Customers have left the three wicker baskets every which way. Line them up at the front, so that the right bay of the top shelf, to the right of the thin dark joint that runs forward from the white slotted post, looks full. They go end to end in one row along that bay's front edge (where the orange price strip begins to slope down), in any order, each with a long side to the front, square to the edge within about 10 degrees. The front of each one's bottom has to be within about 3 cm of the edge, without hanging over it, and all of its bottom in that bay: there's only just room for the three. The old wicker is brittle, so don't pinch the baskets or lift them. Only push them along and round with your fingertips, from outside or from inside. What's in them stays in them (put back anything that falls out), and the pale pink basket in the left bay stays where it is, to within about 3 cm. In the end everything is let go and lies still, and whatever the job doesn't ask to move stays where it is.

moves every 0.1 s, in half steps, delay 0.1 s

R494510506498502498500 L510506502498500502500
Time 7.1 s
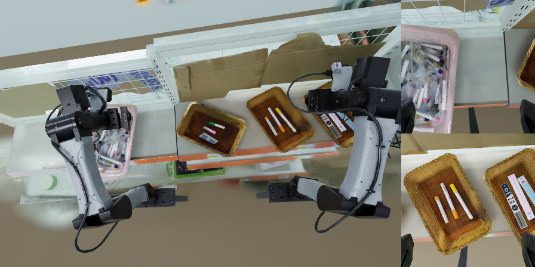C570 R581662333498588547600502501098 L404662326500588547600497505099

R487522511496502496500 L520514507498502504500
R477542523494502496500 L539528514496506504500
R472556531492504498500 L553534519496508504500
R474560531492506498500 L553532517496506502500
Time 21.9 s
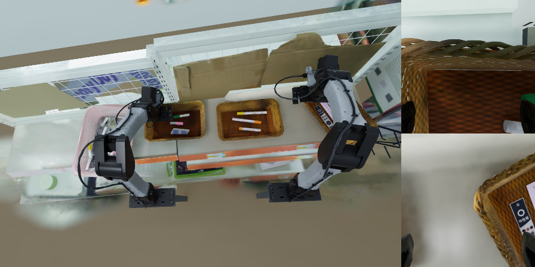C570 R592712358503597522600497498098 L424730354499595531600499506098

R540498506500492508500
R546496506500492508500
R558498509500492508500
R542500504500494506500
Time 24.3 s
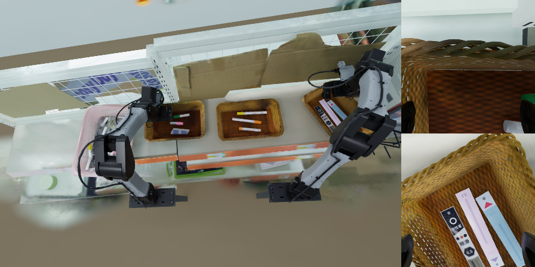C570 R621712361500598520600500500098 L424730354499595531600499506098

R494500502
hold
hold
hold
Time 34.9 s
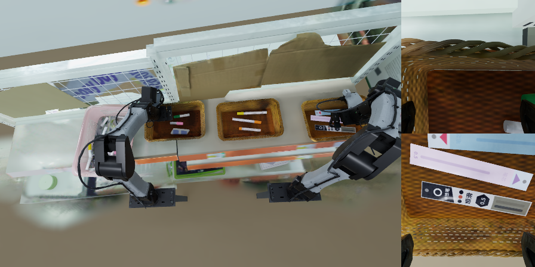C570 R622714332499600507600500510098 L424730354499595531600499506098

R414484500504506502500
R400494499502506504500
R420496498502506504500
R422498498504508502500
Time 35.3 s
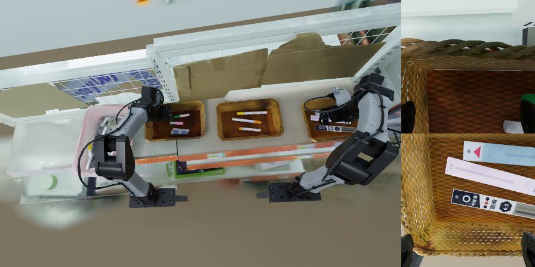C570 R610711333499600508599500511098 L424730354499595531600499506098

R416500500504508502500
R402500503504508502500
R424500502504508502500
R426502500504510502500
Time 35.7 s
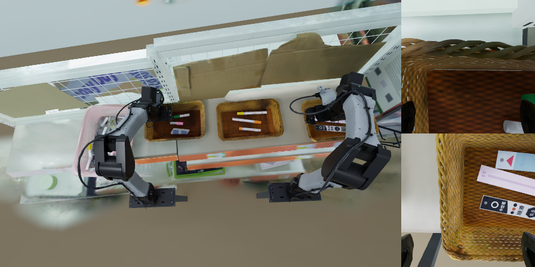C570 R597711334499600510599500512098 L424730354499595531600499506098

R420504500504510502500
R406504499504508502500
R428502497504510500500
R430502497504512500500
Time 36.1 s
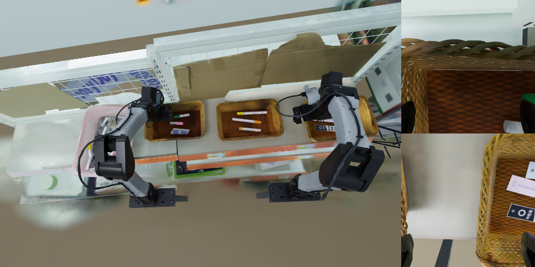C570 R584711336498599511599501512098 L424730354499595531600499506098

R426502496504512500500
R412504498504510500500
R432502495504510500500
R434502495504512500500
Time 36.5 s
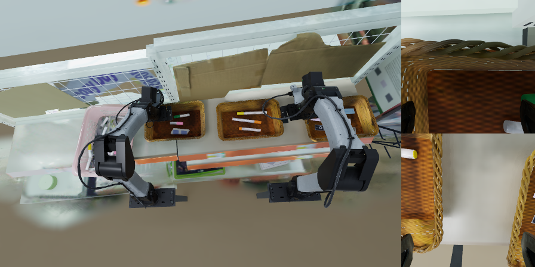C570 R573711338498599513599501512098 L424730354499595531600499506098

R428504497504512500500
R414504498506510500500
R434504497504510500500
R444504497502512500500
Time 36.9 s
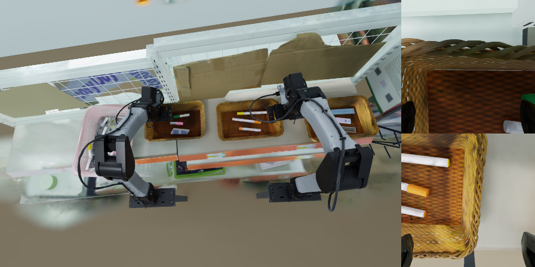C570 R559711339498599516599500512098 L424730354499595531600499506098

R450506502502510500500
R446506503502508500500
R452504508504508500500
R459500510504508500500
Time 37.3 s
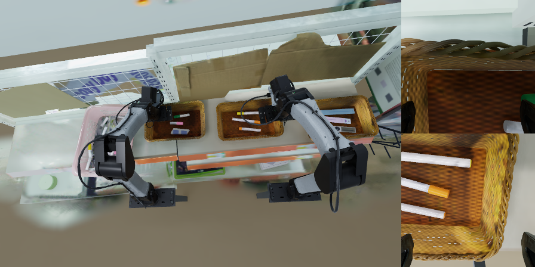C570 R552712338498599516599500510098 L424730354499595531600499506098

R467498510504508500500
R478500509504508500500
R482500507504506500500
R480500507
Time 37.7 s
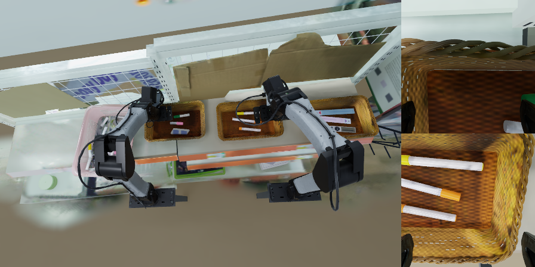C570 R549712339498599517600500509098 L424730354499595531600499506098

R476500507
R474500509
R474500509
R482500507
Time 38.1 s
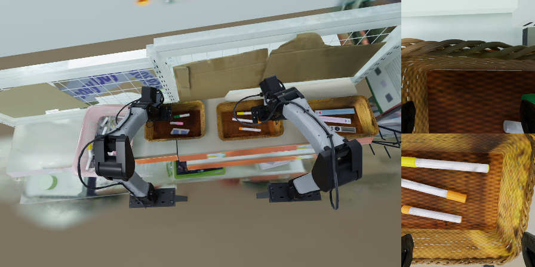C570 R546712339498599517600500509098 L424730354499595531600499506098

R488500505
R492500506
R492500504
R492500504
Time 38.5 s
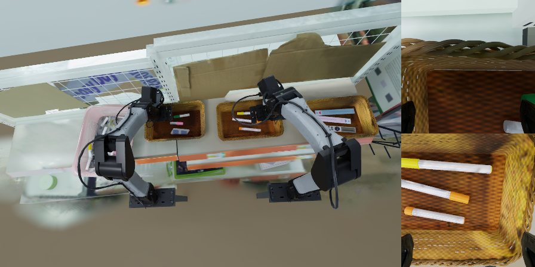C570 R545712339498598517600500508098 L424730354499595531600499506098

R492500504
R496500504
hold
hold
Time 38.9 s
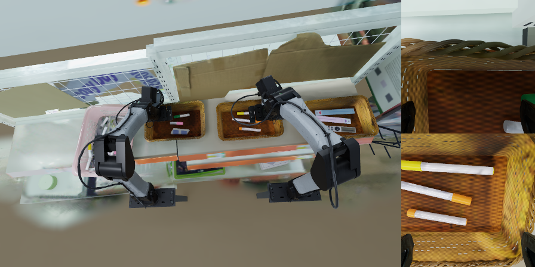C570 R544712340499598518600500507098 L424730354499595531600499506098

hold
hold
R498514500498500500500 L512492497496500500500
R500530500494500498500 L524488491
R502558496484500497500 L549478488492500500500
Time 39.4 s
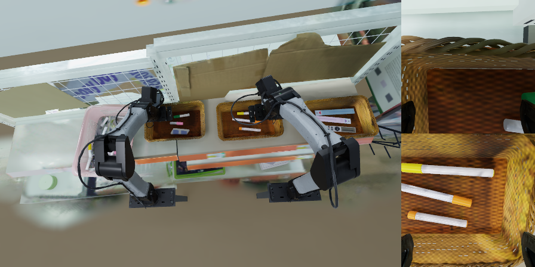C570 R544713341498598519600500507098 L424731353498596528600500507098

R504582492478500497500 L571470489492500500500
R507578488478500499500 L566468497494498500500
R513564481480498499500 L566480495494496500500
R517554477482498501500 L571490489490494500500
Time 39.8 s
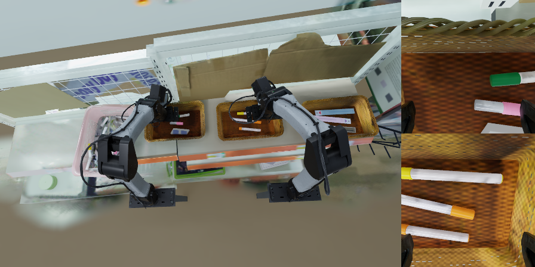C570 R543722343501599512600498507098 L434727350499598522600499505098

R523552479484498501500 L583494484488496501500
R519544477486498501500 L563492491494496500500
R539536478486496501500 L563494491494494500500
R559530481488496501500 L567498487490494500500
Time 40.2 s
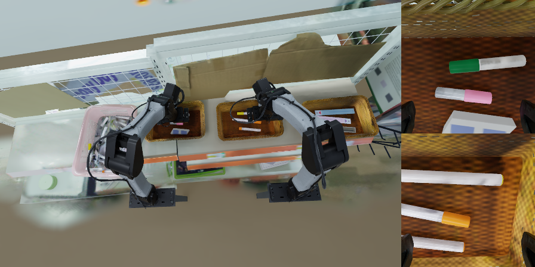C570 R545726343501600509600499506098 L445727347499599514600500505098

R569528481490496502500 L577502486490496500500
R577524480490494502500 L581510484490496500500
R583518478492492502500 L583512482490494498500
R575512480494492502500 L573512486490494498500
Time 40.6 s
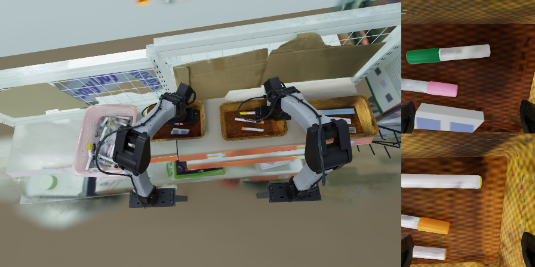C570 R557729344501600507600499503098 L457730345498600508600502505098

R573508480494490502500 L578504492494494498500
R573502484496490502500 L586498500498496498500
R563502483496492504500 L578494502
R537502476498492504500 L582496502
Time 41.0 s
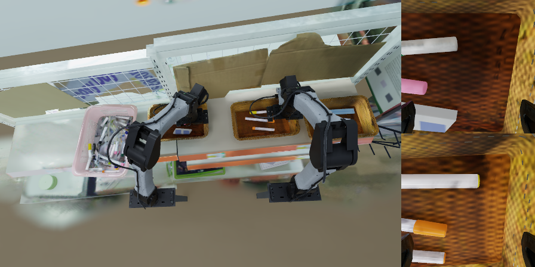C570 R570730344501600506600499503098 L469731344498600506600502506098

R511502471498490504500 L584496502
R502502468498492504500 L580496504
R482498455498494504500 L584498500
R461496440 L586496500
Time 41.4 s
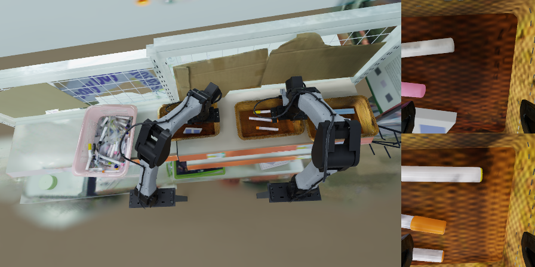C570 R571731343501600505600499505098 L479731345498600506600502506098

R455494440 L580498502
R449494433 L582498500
R450498425 L582498498
R457500430 L572498499
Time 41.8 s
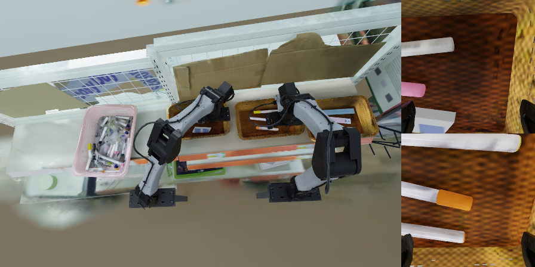C570 R563730333501600505600499509098 L491730346497600505600503507098

R464500426500506502500 L553502491
R466500418500506502500 L527500483
R472502423 L515498485
R483502437498506502500 L488498467
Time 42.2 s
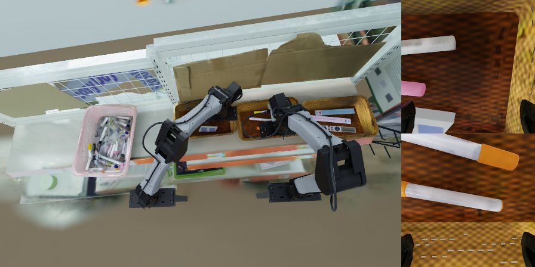C570 R555729324500600507600500510098 L497731346498600506600502508098

R493506442496506500500 L462498450
R498508450494504500500 L458490448
R502506460 L458464450
R508508468 L454462448504500494500
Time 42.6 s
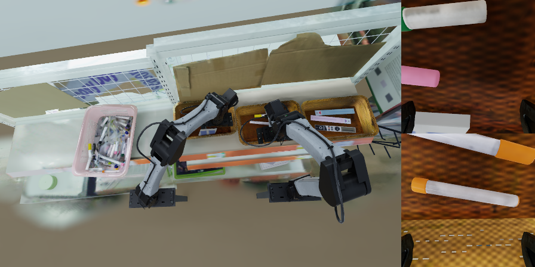C570 R553729320499600507600500508098 L490735339496600504600504508098

R507508470 L460468452
R507508472 L467472442
R507508472 L473478433
R507506478 L475478431
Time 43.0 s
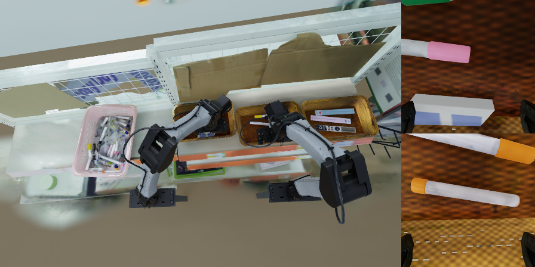C570 R554729319500600506600500507098 L483734331496600503600504508098

R503504486 L487476433502502494500
R500502492 L495478440502502494500
L495482442
L496484450
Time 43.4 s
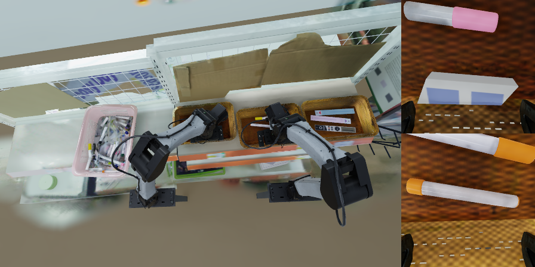C570 R554730317500600505600500507098 L480732322496600504600504507098

L498484458
L498484466
L499484470
L499486470
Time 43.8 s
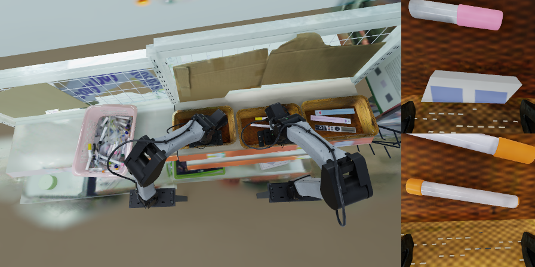C570 R554730317500600505600500507098 L479732318496600504600504507098

L501486470
L502486468
L501486470
L501486476
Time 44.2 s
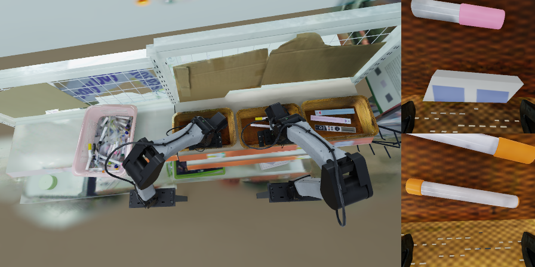C570 R554730317500600505600500507098 L479732315496600504600504507098

L503486482
L503486484
L503486484
L503486484
L503486486
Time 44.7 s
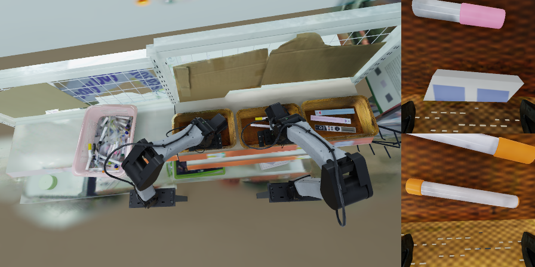C570 R554730317500600505600500507098 L479732314496600504600503508098

L502488490
L500494494
L498500496
hold
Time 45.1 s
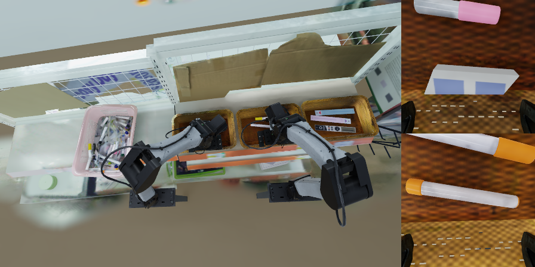C570 R554730317500600505600500507098 L479730313498600505600502507098

hold
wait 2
R499494512 L499496512
R499490524 L499490524
R496466538 L500464536
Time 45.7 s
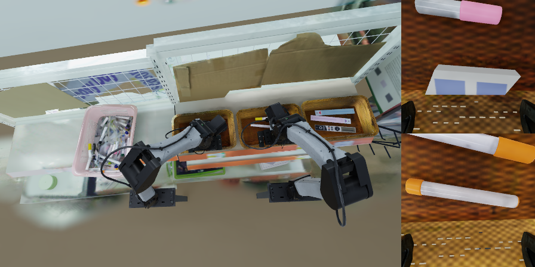C570 R554730316500600504600499507098 L479730313498600505600502507098

R495444554 L504440550
R497422558508500502500 L501410552508500496500
R503412552512500503500 L498396544512500499500
R532414536520500503500 L485380521524502499500
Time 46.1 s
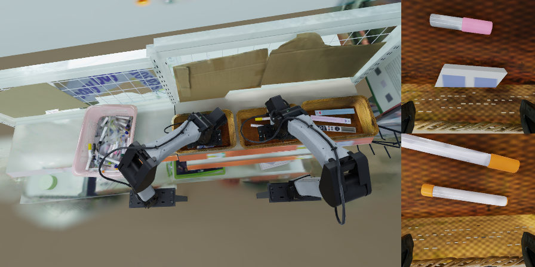C570 R554720320501600503600499507098 L479719316497600503600503508098

R557416525532498504500 L477362511538502498500
R571400515538498504500 L470358501546500500500
R574390508538494502500 L472362499548500500500
R558406507528492499500 L480404507538496502500
